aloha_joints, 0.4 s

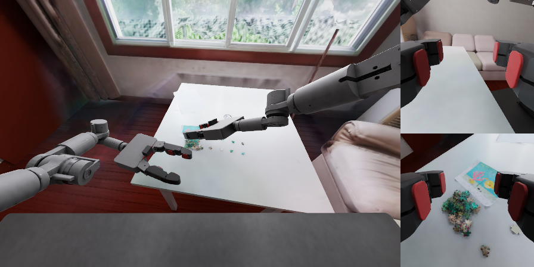R joints 17 94 105 73 -83 -24 56, 671 33 71, 48 63 -61, 67 -71 -21, 106. L joints -137 -85 102 -18 -94 108 114, 425 70 113, -33 -94 -1, -94 33 0, 106. Torso joints 454. Base. Camera 139 -1 646, 67 0 -75, 0 -100 0
[-2.385, -1.491, 1.772, -0.320, -1.633, 1.880, 1.996, 1.00, 0.291, 1.638, 1.836, 1.268, -1.442, -0.415, 0.972, 1.00, 0.454, 0.000, 0.000, 0.000]

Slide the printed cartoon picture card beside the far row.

[-2.385, -1.491, 1.772, -0.320, -1.633, 1.880, 1.996, 0.99, 0.183, 1.728, 1.905, 1.039, -1.710, -0.324, 1.277, 1.00, 0.454, 0.000, 0.000, -0.001]
